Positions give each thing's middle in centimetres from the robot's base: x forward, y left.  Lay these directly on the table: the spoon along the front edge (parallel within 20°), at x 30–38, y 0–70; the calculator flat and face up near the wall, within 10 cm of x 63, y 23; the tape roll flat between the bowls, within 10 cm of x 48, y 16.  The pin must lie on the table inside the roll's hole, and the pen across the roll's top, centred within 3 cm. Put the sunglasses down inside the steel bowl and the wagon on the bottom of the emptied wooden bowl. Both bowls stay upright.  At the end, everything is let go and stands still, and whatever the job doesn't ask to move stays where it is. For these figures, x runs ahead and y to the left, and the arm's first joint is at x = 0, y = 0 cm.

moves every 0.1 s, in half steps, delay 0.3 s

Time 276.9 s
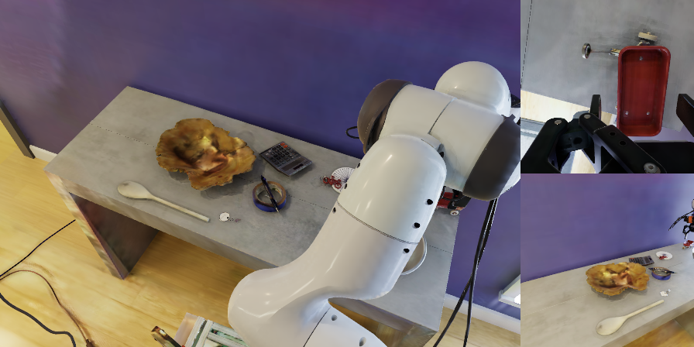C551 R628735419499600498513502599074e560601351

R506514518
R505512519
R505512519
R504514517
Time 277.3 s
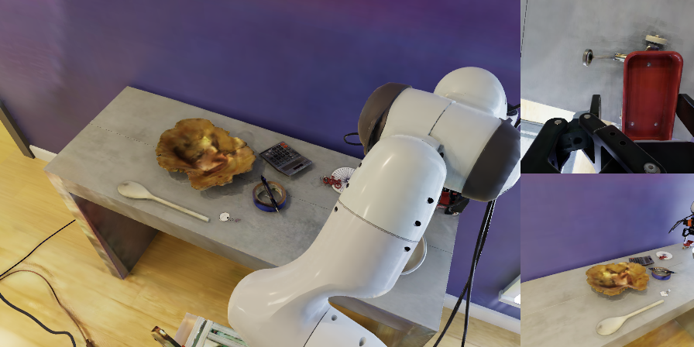C551 R628737419499600498514502599074e560603352

R503514515
R504512511
R502508507
R502502504501500498460
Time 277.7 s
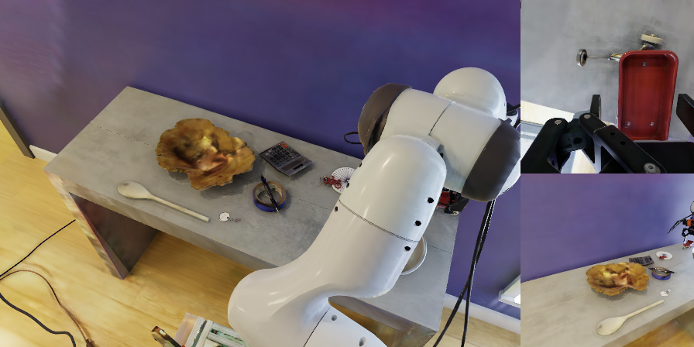C551 R628738420500600499514501599074e560604352

R502498501500500500460
R498496499500500500460
R500496497500500500460
R498498496500500500460
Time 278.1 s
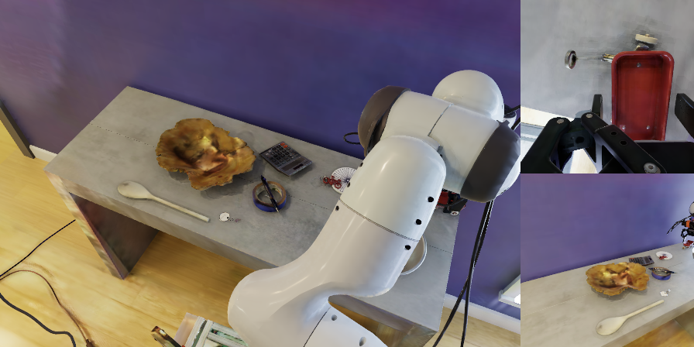C551 R628740421500600500515500599061e561605353

R498498496500500500460
R498498496500500500460
R498498496
R498498496
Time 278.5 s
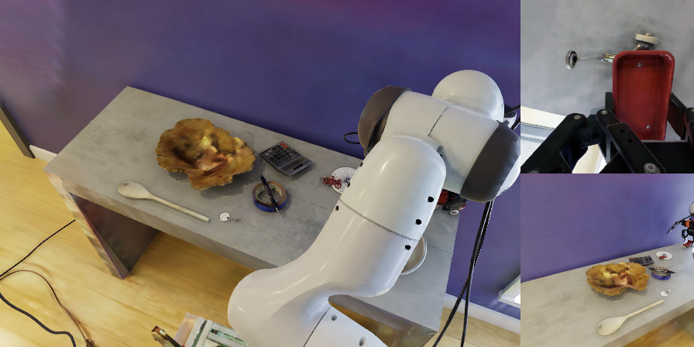C551 R628739421500600500515500599051e561605353

R498498496
R498498496
R498498496
R498498496
R498498496
R498498496
R495480488
R492460478
R478438482
R469420490
R427416507500500500490
R387420518499502502490
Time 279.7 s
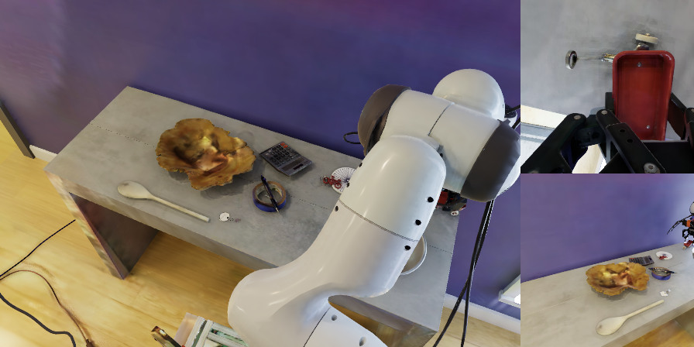C551 R628736420500600500515500599051e559601351

R345434528496506502490
R323444533496506502490
R316454532494508501490
R318458529496508499490
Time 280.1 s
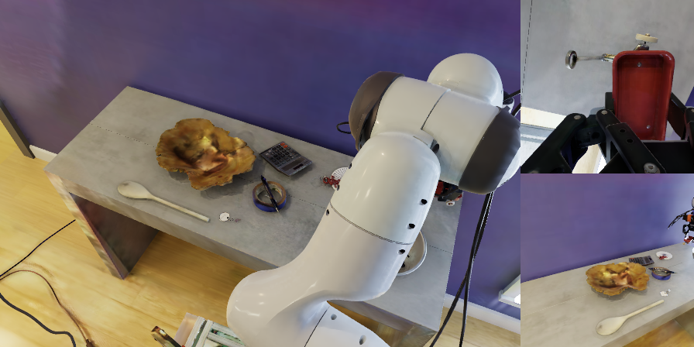C551 R616727424500600502516498599051e552594349

R325464530497510497490
R331468529498510496490
R334472532498510496490
R334476535499510494490
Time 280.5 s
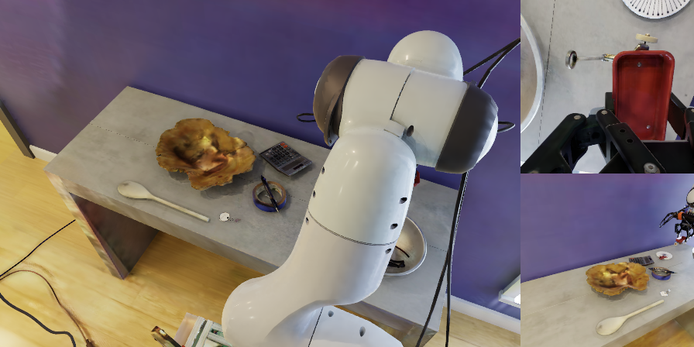C551 R587722431498600500521500598051e540587349

R333478539499512494490
R334482542499512494490
R334484545501512496490
R334486548500512497490
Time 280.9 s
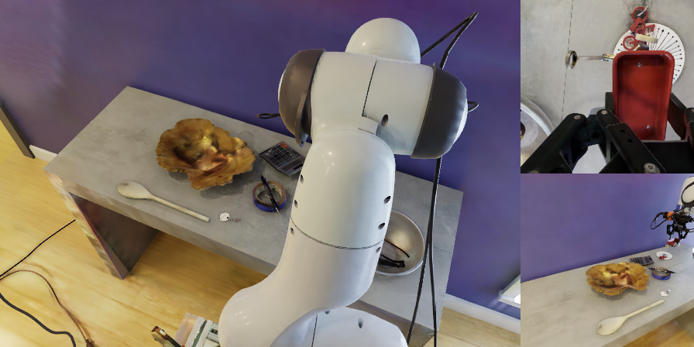C551 R560719437498600500526501596051e530583348

R334488548500510497490
R335490553499510494490
R335492559499510494490
R334498563498512496490
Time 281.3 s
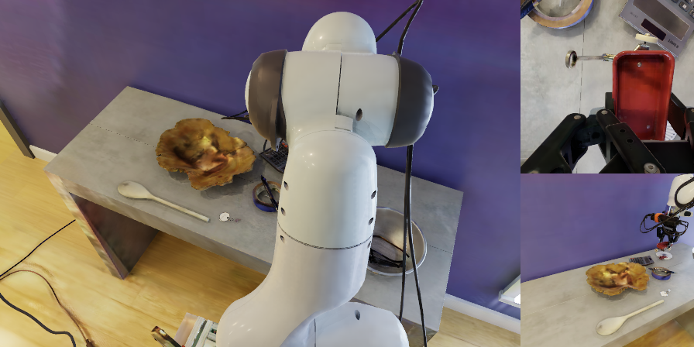C551 R533718442498600500532501595051e520582349

R333508565497512497490
R335514569495510496490
R334520570497510495490
R331524573497510495490
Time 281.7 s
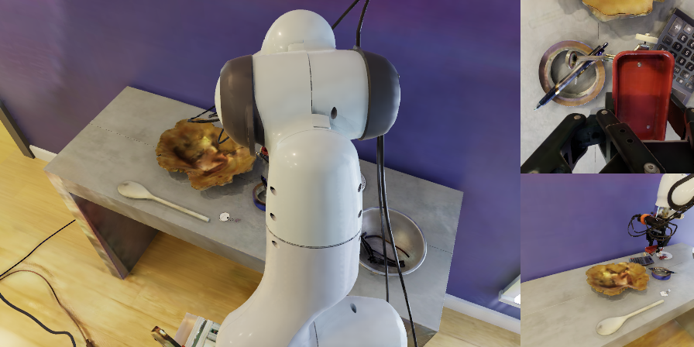C551 R506716448498600501538499592051e511584350

R330530575497508495490
R328534577497508495490
R347542573497506495490
R362550570498506493490
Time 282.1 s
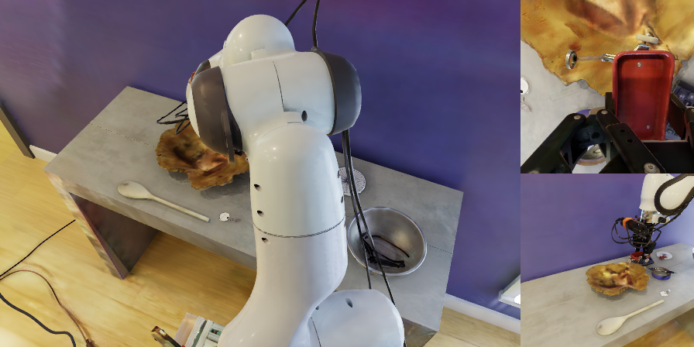C551 R479718455498600501543500590051e502590355

R405564559499504494490
R441572550499504494490
R475574539
R493568533
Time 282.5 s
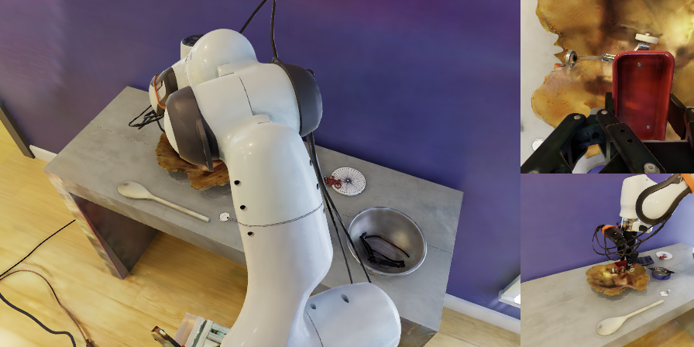C551 R457723461498600501545500589051e493600361

R499548530
R500532528
R498516527
R498508527
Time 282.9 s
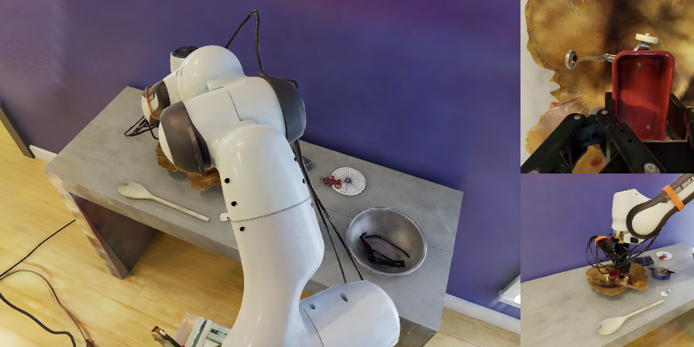C551 R454733462499600499546501589051e489608364

R498504524
R499506523
R501506521501500498523
R501508521501500498523
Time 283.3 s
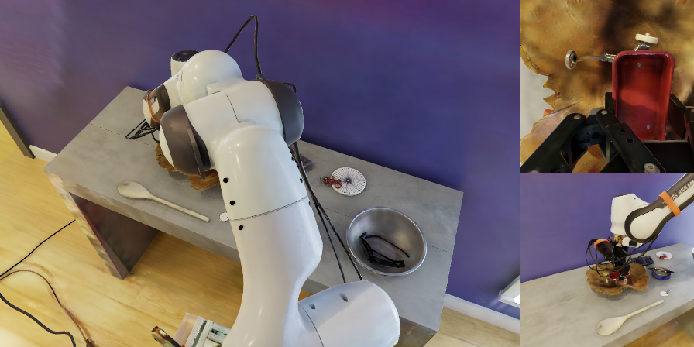C551 R454734463499600499546501589051e489610365

R500508518501500498523
R500506513500500497517
R499506504498500499508
hold
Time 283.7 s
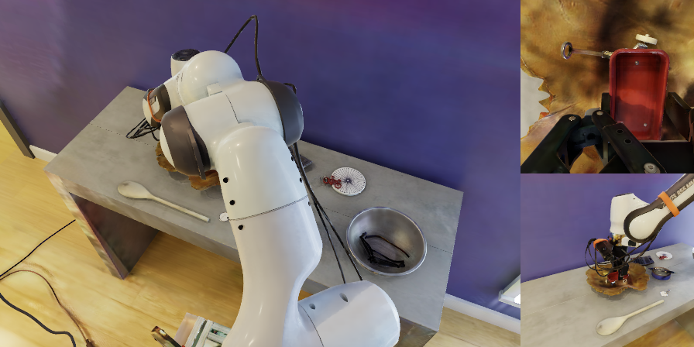C551 R454735465499600500547500588066e489612366

R498500496
R498496496
R498496496
R500496497
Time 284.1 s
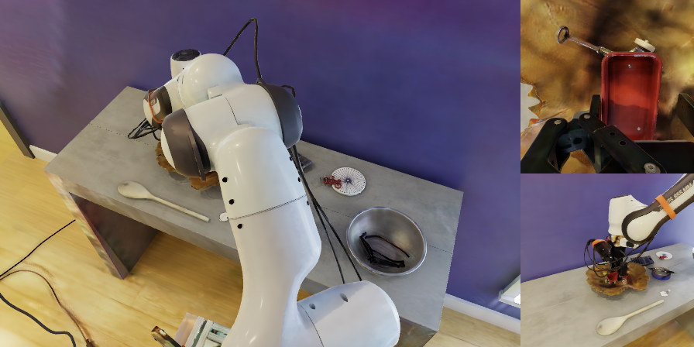C551 R454736466500600500547500588074e489613367

R501498496
R501498496
R501498496
R501498496
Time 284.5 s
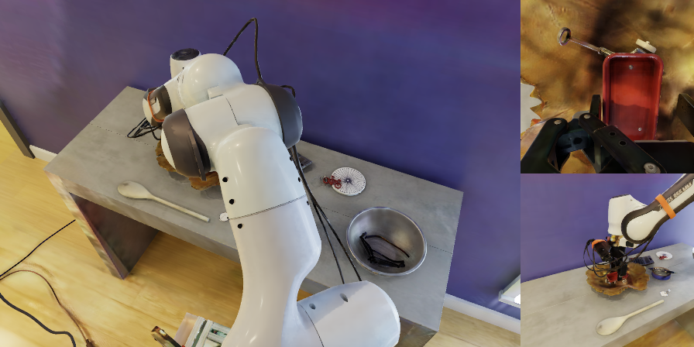C551 R453735466500600500547500588074e489612366

R501498496
R501476496
R501456496
R501414496500498500507
R501380496500498500507
R504372493500500500512
R503378490500500500506
R506420487500500500506
R506460484
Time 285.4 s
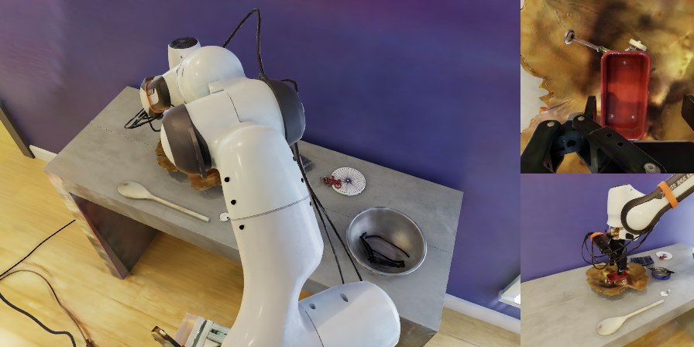C551 R453720467500600500546500589085e490607364

R507492482
R507506485
R506506487
R505502491
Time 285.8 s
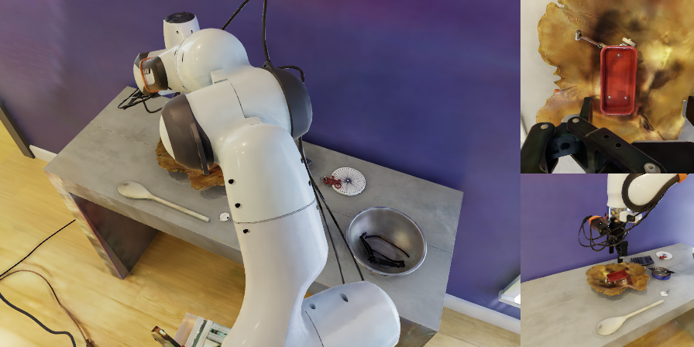C551 R453712467499600500547500589087e491603362

R502498494
R501494498
R500494500
R499496502
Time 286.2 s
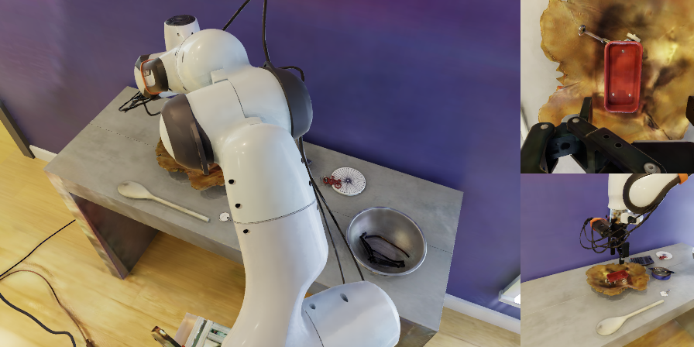C551 R454713465500600499547501588087e491602361

hold
hold
hold
hold
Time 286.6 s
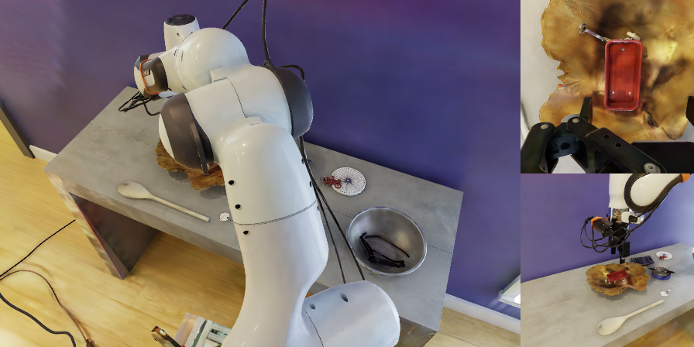C551 R454713465500600500546500589087e491601361

hold
hold
hold
hold
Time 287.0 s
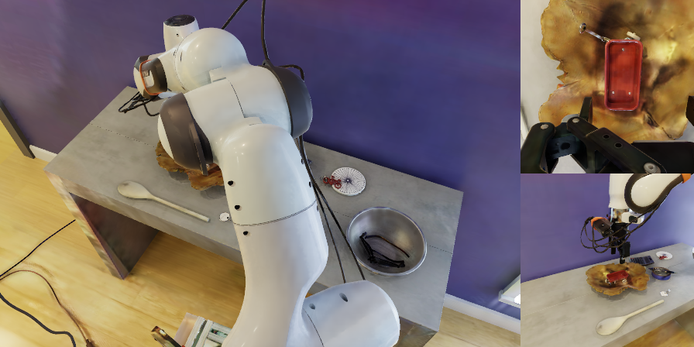C551 R454713465500600500546500589087e491601361

hold
hold
hold
hold
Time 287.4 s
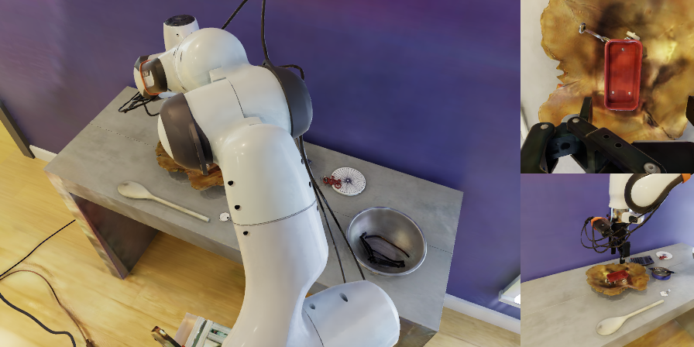C551 R454713465500600500546500589087e491601361

hold
hold
hold
hold
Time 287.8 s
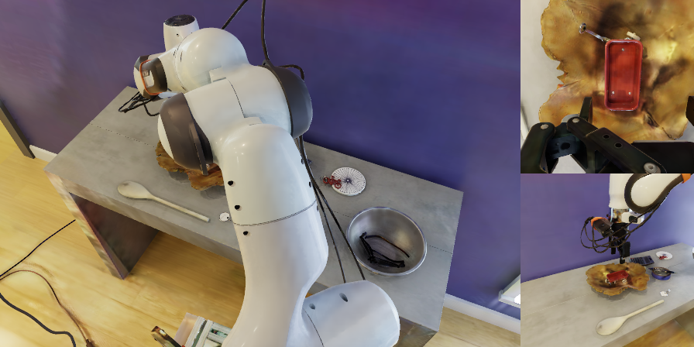C551 R454713465500600500547500589087e491601361

done
